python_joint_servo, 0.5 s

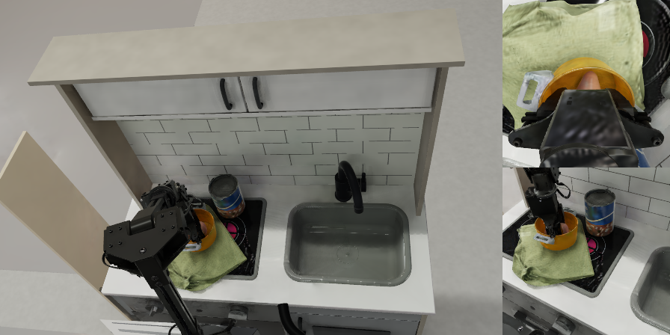R joints 21 9 34 -4 45 -97, 262 85 100, 6 -4 -100, 87 49 3, 40. Camera -201 -239 927, 59 21 -78, 12 -98 -18
arm.servo_j([0.360, 0.150, 0.596, -0.069, 0.780, -1.687])
arm.gripper.move(0.040)

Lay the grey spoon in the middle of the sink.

arm.servo_j([0.374, 0.063, 0.514, -0.061, 0.956, -1.691])
arm.gripper.move(0.039)
